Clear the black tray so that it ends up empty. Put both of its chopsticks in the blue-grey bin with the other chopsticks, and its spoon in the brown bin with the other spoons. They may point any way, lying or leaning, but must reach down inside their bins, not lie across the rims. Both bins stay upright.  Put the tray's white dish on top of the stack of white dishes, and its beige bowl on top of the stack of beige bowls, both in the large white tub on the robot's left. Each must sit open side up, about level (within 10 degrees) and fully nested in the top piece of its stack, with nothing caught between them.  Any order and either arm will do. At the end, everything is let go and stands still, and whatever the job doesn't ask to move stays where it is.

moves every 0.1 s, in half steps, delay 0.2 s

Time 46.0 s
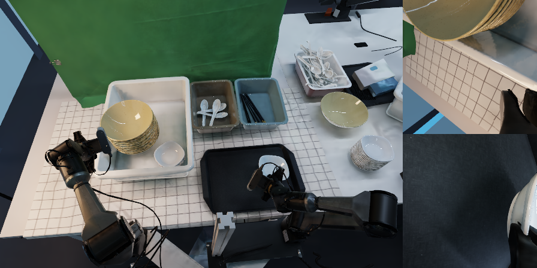C558 R564730343508578563545441567003 L397687349484585549535552422016

R513482507504504494498
R511482507504504494498
R511482507504504494498
R509486507504504496498
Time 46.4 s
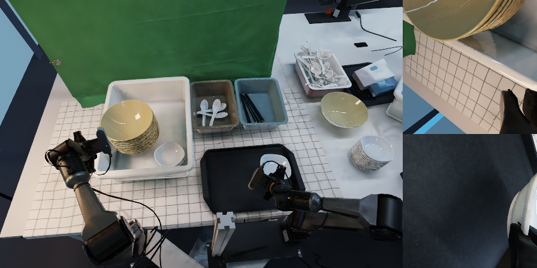C558 R565728343510578562543441568003 L397687349484585549535552422016

R506492504
R502496502
hold
hold
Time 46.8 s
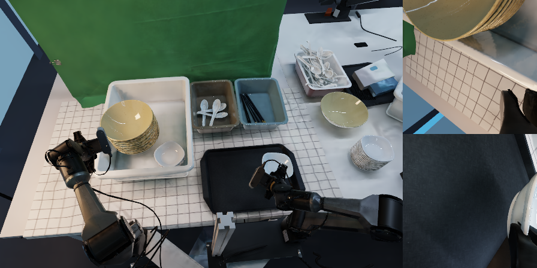C558 R567726343512577563543439566003 L397687349484585549535552422016

hold
hold
R476484504500492500498
R449468508498484500498
R411446515496472500498
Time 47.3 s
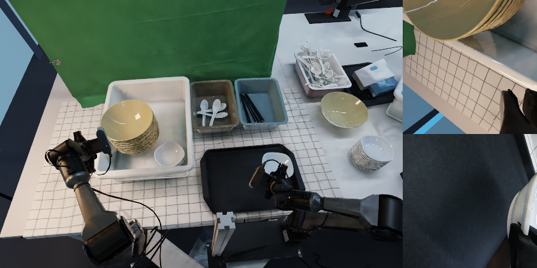C558 R566726344512576563543439566003 L397687349484585549535552422016

R386434517496464498498
R370430518494458498498
R364432517494456498498
R358438517492454497498
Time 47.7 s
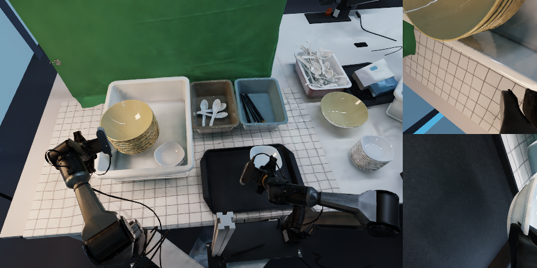C558 R552715347501576565534439572003 L397687349484585549535552422016

R352444516492454497498
R346452518494452500498
R342458519494452500498
R338466519494452502498
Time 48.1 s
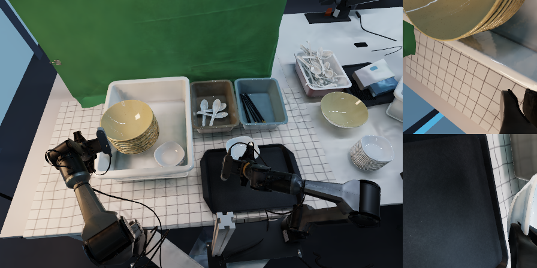C558 R529704350489579561514441579003 L397687349484585549535552422016

R336472521494454502498
R336482523494454504498
R336488523494454504498
R334496523496454504498
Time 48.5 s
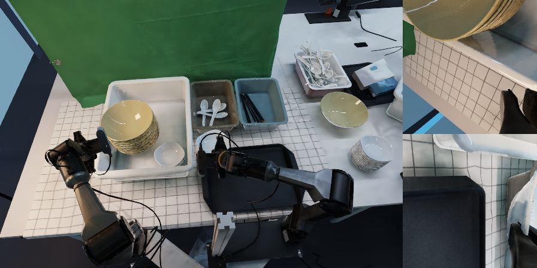C558 R503699353475581553493444582003 L397687349484585549535552422016

R334502523496456504498
R360504521496464504498
R390506517496472504498
R439504511498484504498
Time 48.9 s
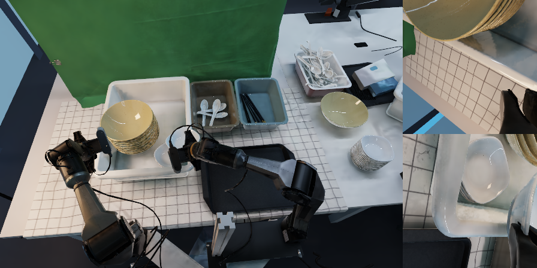C558 R477698357463583543472446580003 L397687349484585549535552422016

R471502506498492504498
R490500505
R494498505
R494498505
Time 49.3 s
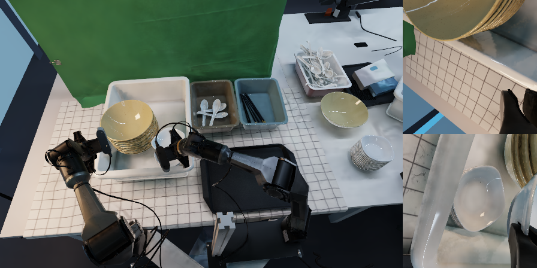C558 R467700358459583538464448577003 L397687349484585549535552422016

R494498504
R494498504
R494498502
R496498502
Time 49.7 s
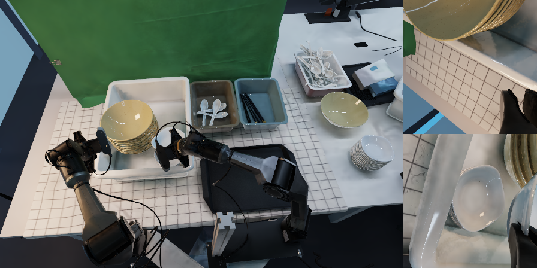C558 R467700358459583537464448578003 L397687349484585549535552422016

R496498502
hold
hold
hold
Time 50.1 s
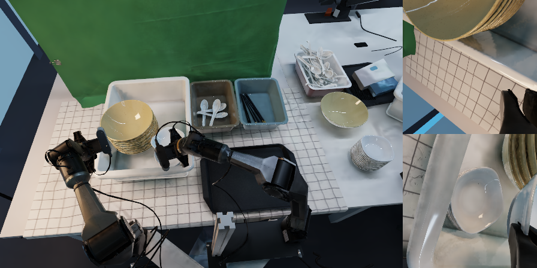C558 R466699359458583537465448578003 L397687349484585549535552422016

R492528503490500495498
R485556507481500490498
R483572509475500488498
R494558504479500488498
R498548500481500488498
